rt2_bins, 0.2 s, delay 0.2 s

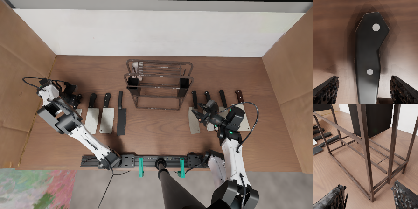R 261 -180 196, 64 73 -26, 75 -66 -2, 45. L 361 564 25, 18 -3 -98, -15 -99 0, 56. Camera -8 39 895, 38 -1 -93, 0 -100 1

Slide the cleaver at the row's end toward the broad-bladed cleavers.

0 128 128 128 128 128 128 128 128 128 128 128 128 128 119
